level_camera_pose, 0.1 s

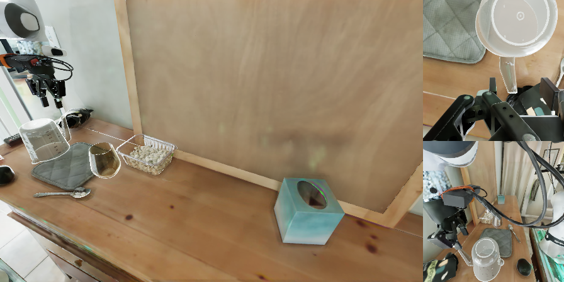R -586 362 719, 2 99 -17, -98 5 18, 55. Camera 524, 3 57 82, 100 -5 0
R353590430502599483402505518055

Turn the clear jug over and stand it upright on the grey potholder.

R354592434505598480402509520055
